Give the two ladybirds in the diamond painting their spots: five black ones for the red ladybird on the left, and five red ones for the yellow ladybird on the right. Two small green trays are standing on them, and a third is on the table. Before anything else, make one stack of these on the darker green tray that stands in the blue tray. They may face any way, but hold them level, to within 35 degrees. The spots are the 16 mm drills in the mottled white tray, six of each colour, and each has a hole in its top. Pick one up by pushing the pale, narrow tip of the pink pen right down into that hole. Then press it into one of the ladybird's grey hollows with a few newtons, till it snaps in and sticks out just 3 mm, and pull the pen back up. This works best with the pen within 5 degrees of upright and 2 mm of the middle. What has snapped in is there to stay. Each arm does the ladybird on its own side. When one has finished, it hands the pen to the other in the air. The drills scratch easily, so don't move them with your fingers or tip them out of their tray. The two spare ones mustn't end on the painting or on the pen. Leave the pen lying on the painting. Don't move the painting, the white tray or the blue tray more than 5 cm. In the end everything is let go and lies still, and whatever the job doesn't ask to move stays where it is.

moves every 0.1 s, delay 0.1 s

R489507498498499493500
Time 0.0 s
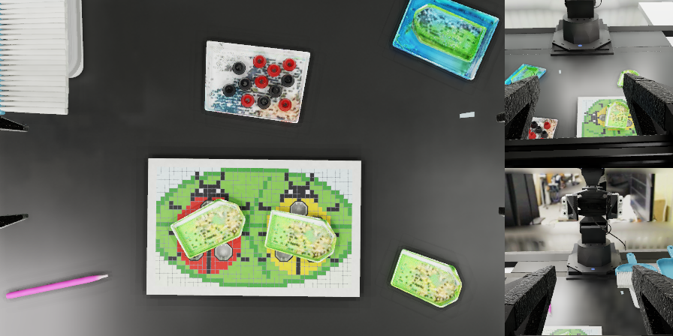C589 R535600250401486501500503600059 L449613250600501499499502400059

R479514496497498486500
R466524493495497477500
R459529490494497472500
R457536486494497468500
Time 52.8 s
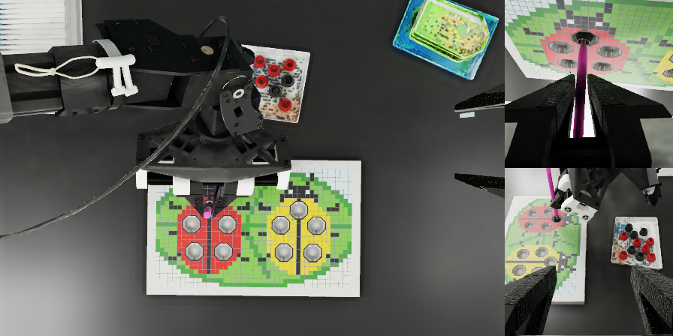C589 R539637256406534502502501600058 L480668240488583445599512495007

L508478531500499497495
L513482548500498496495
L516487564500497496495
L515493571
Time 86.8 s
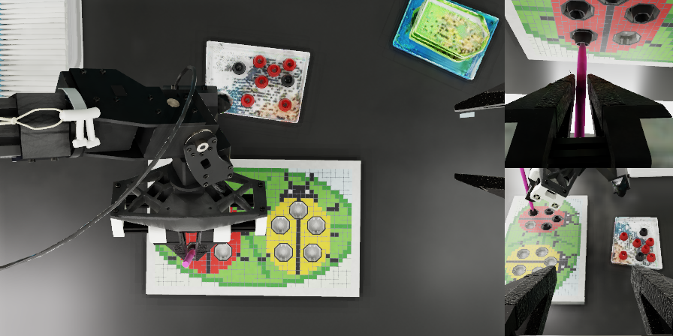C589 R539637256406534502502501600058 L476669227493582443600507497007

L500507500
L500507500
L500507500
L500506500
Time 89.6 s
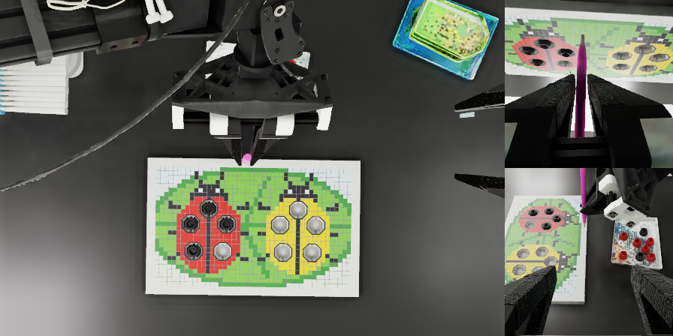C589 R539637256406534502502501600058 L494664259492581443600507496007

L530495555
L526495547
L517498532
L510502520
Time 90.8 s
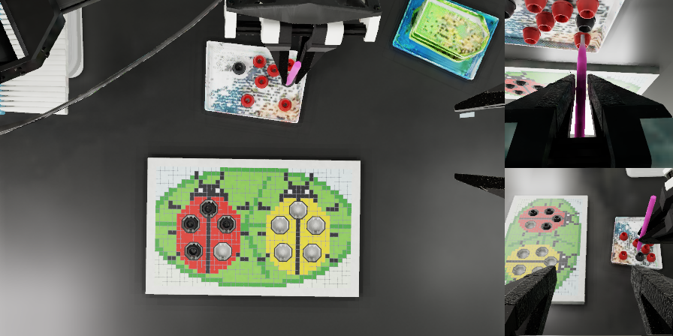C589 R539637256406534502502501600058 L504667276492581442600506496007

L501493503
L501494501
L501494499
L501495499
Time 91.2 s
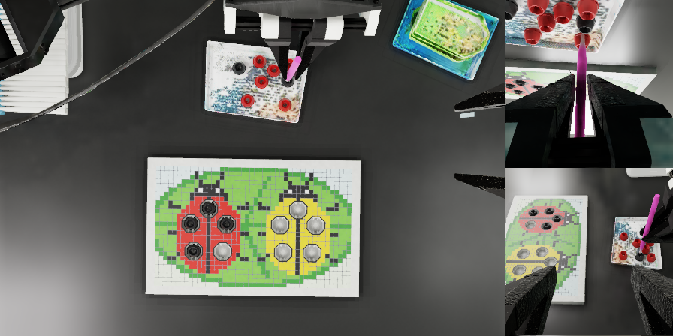C589 R539637256406534502502501600058 L504666277493582443600506497007

L501497499
L500500499
hold
hold
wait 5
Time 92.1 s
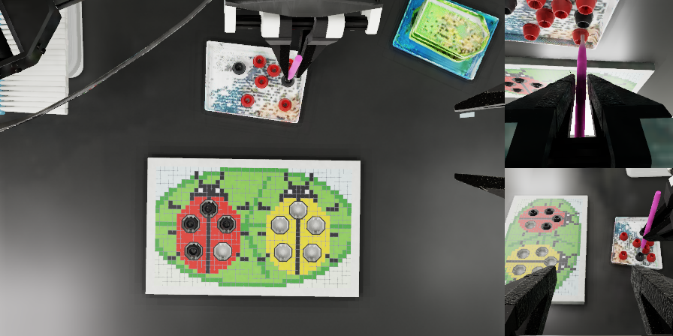C589 R539637256406534502502501600058 L504666277494582443600506497007

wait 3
L501502500
L501505500
L500507500
L500509500
L499510500499500501495
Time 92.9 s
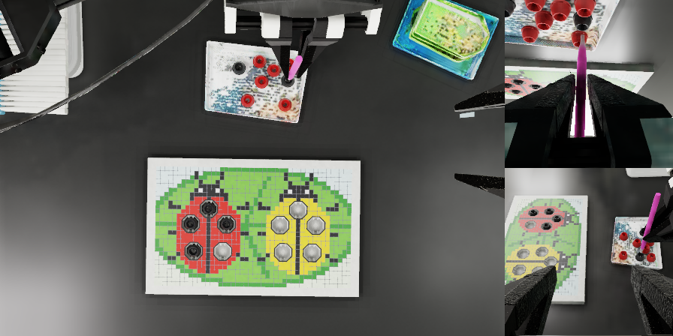C589 R539637256406534502502501600058 L504666277494582443600505497007

L499512500
L499513499
L499514499
L498513499
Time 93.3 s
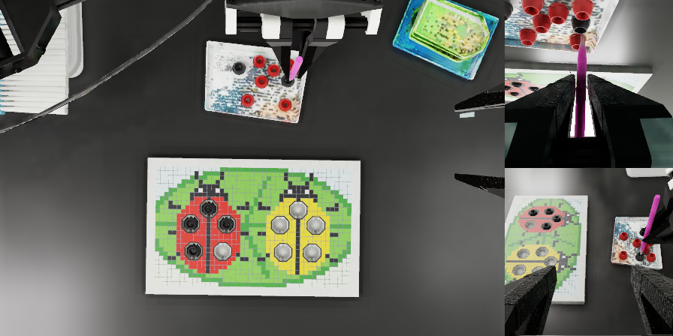C589 R539637256406534502502501600058 L504667277495582443600504498007

L498513499499501503495
L498511499499501503495
L499511499
L499510500
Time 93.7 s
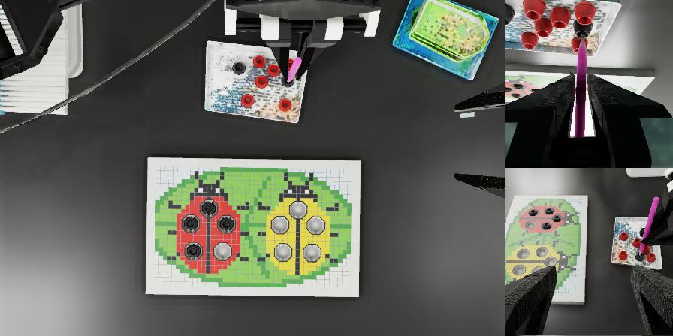C589 R539637256406534502502501600058 L504668277494582443600505497007

L499509500
L499507501
L500505501
L500503500
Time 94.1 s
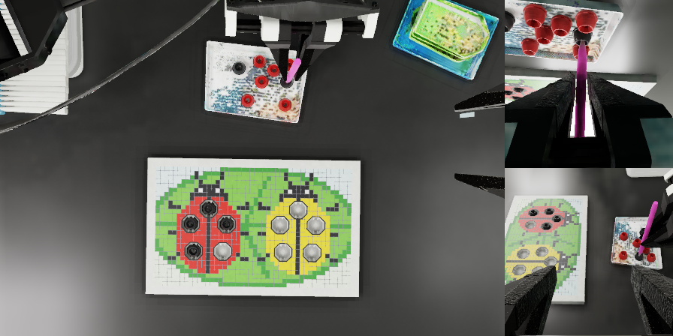C589 R539637256406534502502501600058 L504670277493581442600507497007

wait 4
L501496500500500499495
L501490501500500498495
L501486501
L501481500
L500475495
L498472490
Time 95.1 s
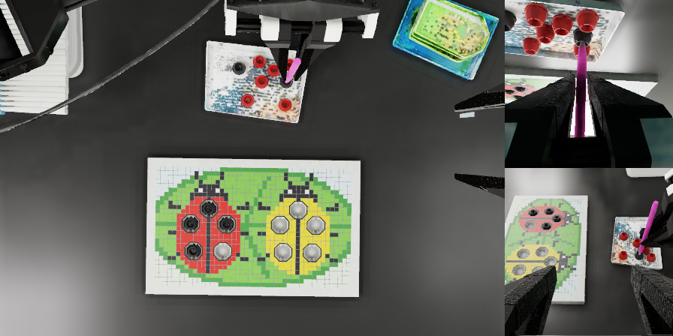C589 R539637256406534502502501600058 L504669277492581442600507496007

L491474475501499497495
L485481460
L481485445
L476489436
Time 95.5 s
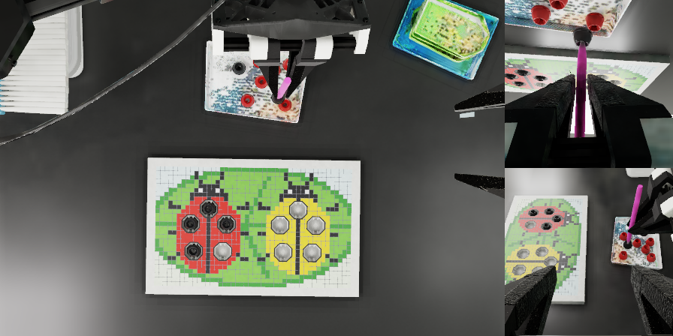C589 R539637256406534502502501600058 L499665267494582443600507499007

L474489433
L473491433499501499495
L473492436
L473493438
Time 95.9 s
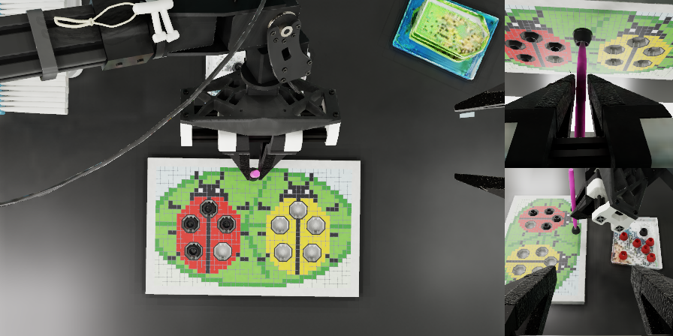C589 R539637256406534502502501600058 L491664244493582443600506497007

L477496448
L480500456
L488506474
L493509487
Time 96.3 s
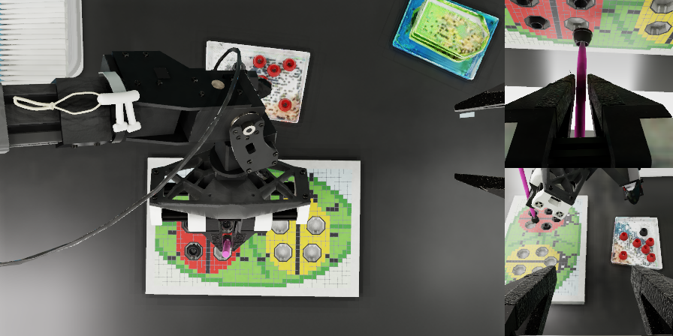C589 R539637256406534502502501600058 L485665228493582443600506496007

L496506496
L497502498
L497500499
L497499499
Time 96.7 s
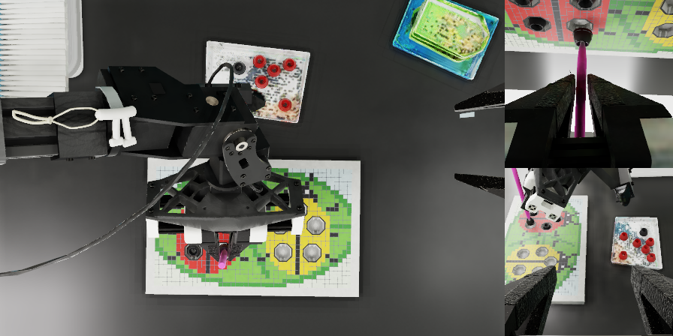C589 R539637256406534502502501600058 L485666228494582443600505498007

L497499499
L498499499
hold
L500498500
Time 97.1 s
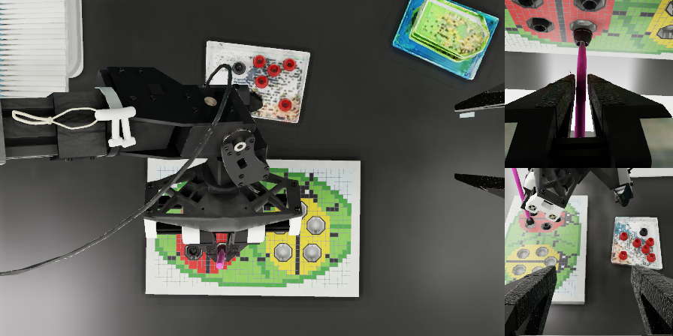C589 R539637256406534502502501600058 L484667227494582442600506498007

hold
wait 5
L500502500
L500503500
L500506500
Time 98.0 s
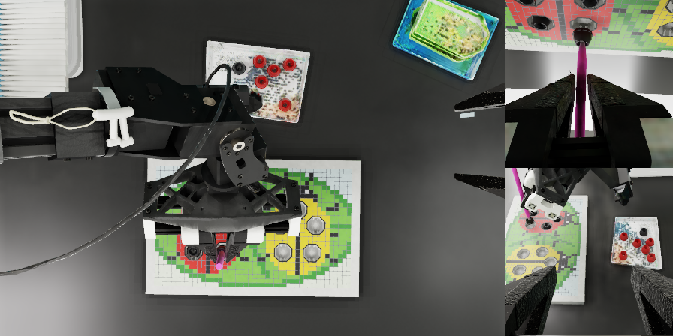C589 R539637256406534502502501600058 L484666227494582442600505497007

L500509500500500501495
L500510500
L499512500500500502495
L499515500500500503495
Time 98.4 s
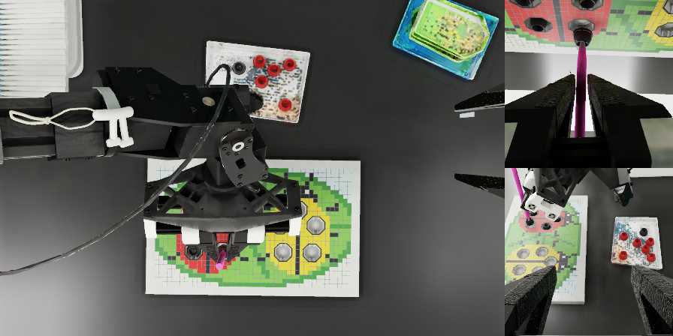C589 R539637256406534502502501600058 L485667227495582442600504497007

L498516500500501504495
L498513500500500503495
L500509501
L500508501
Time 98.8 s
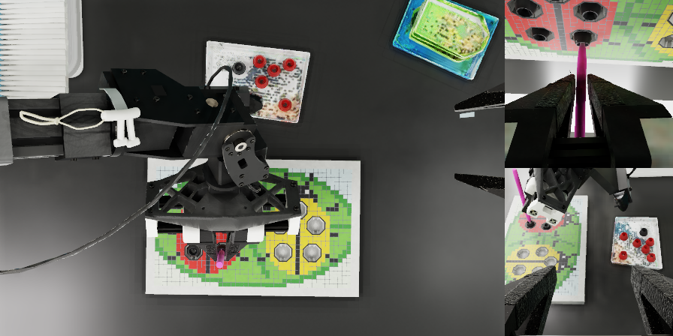C589 R539637256406534502502501600058 L484669227494581442600506497007

L499508500
L499508500
L499508500
L499506500
L500504501
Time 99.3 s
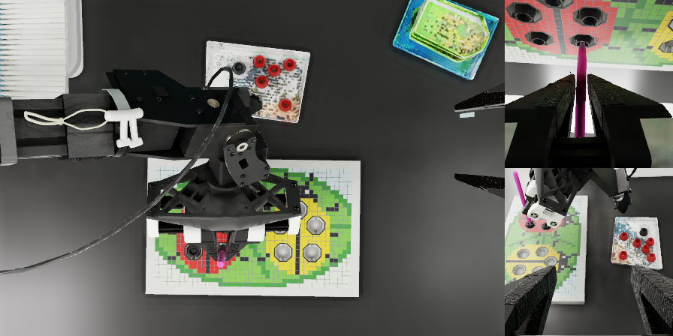C589 R539637256406534502502501600058 L484670227493581442600507498007

L500504501
L500503500
L499503501
L499503501
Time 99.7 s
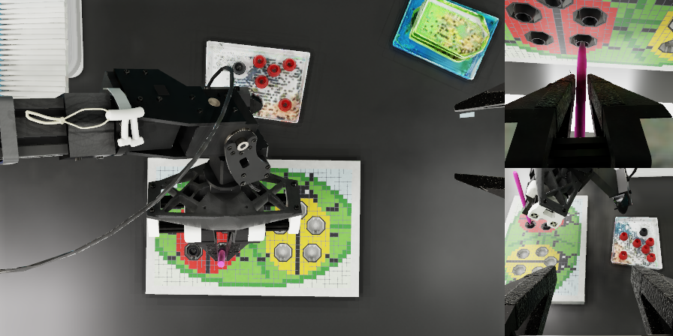C589 R539637256406534502502501600058 L484670227493581442600507498007

L499503501
L499503501
L499503501
L499503501
L499503501
L499503501
L499503500
R498501493506496499472 L501497500500501499495
R497501486511493499472 L502491501500500498495
R494503476518488497482 L502486501
R492503470522486495500 L501482500500500497495
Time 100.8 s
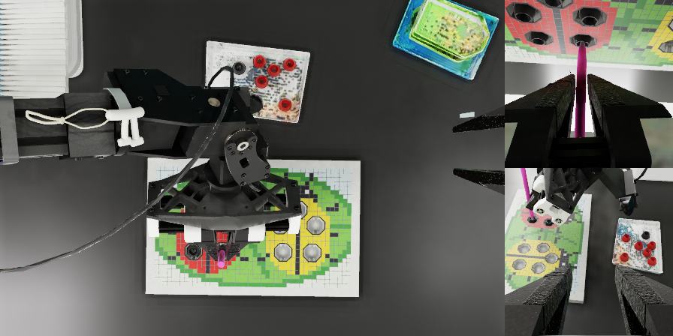C589 R538638252407536499494489599032 L484670227493581442600507497007

R491502467525485494500 L504475500
R490502466527484493500 L506470500
R491502467527485491500 L516473502
R491502468526486490500 L526477504499500498495
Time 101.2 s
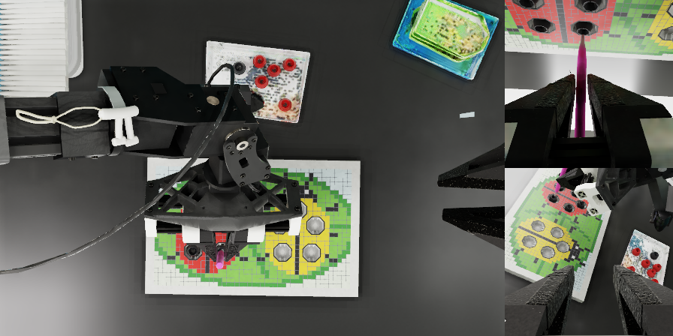C589 R536639240411545494472457586031 L485665228493581442600506496007

R491502468526487489500 L527484505
R491502468526488488500 L522491506
R491502468526489487500 L514492505
R491501469526490487500 L508492503
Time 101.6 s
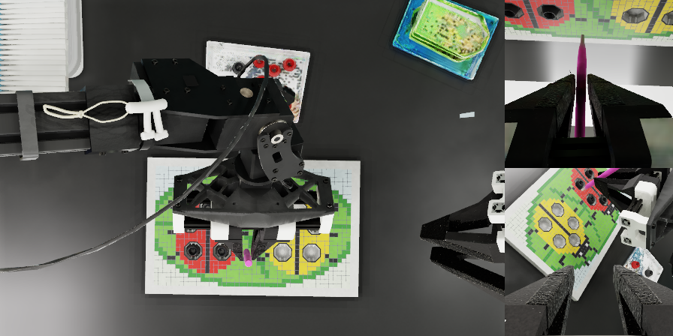C589 R533641230419559498452437560031 L492663229493581442600506495007

R488501470526491485500 L505492502
R486501472526492484500 L504493502
R482502476525494482500 L503493502
R478502478524496481500 L503494502
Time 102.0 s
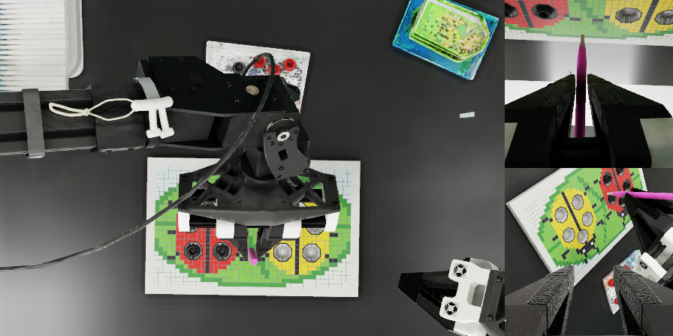C589 R528643220433573512432433530031 L493662229493581442600506496007

R474503483521498478500 L502495501
R471503487519499476500 L502496500
R468504493516500474500 L501496500
R466504499513501472500 L500497499
